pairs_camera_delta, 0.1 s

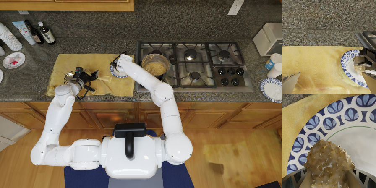R -173 -203 1287, -25 -7 97, 91 32 26, 35. L -327 -162 1105, 22 -57 79, 97 10 -20, 85. Camera 1075, 1 -48 -87

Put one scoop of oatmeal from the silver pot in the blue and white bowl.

R: position x=+0 y=+3 z=+7 rotation rx=+0.1 ry=+0.2 rz=-0.2 grip=-1
